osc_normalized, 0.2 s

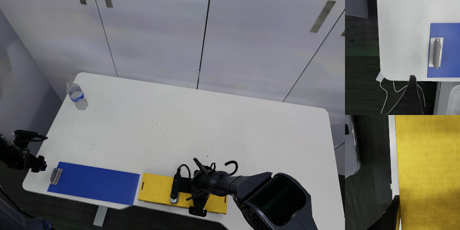R 240 -63 87, 7 -1 -100, 100 3 7, 91. L 218 512 127, 8 0 -100, 4 -100 0, 59. Camera 17 -16 958, 51 10 -85, 19 -98 0

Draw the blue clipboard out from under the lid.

[0.002, 0.001, -0.008, 0.000, 0.000, 0.000, -0.57, 0.000, 0.000, 0.000, 0.000, 0.000, 0.000, -0.20]
